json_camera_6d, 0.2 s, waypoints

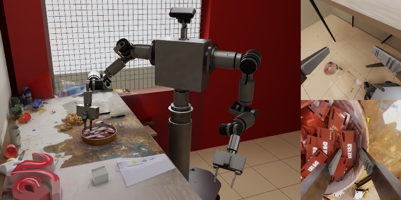R -413 186 1885, -5 97 22, -93 -12 35, 34. L 353 403 1383, -36 85 -39, -88 -17 45, 78. Base. Camera 874, 0 -94 -34
{"right": {"position": [-0.413, 0.186, 1.885], "rotation": [-0.365, 0.189, -0.912, -0.930, -0.122, 0.347], "gripper": 0.034}, "left": {"position": [0.353, 0.403, 1.383], "rotation": [-0.317, -0.505, -0.803, -0.877, -0.166, 0.451], "gripper": 0.078}, "base": [0.000, 0.000, 0.000]}

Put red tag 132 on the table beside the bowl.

{"right": {"position": [-0.413, 0.185, 1.884], "rotation": [-0.361, 0.188, -0.913, -0.931, -0.120, 0.344], "gripper": 0.034}, "left": {"position": [0.353, 0.403, 1.383], "rotation": [-0.317, -0.505, -0.803, -0.877, -0.166, 0.451], "gripper": 0.078}, "base": [0.000, 0.000, 0.000]}
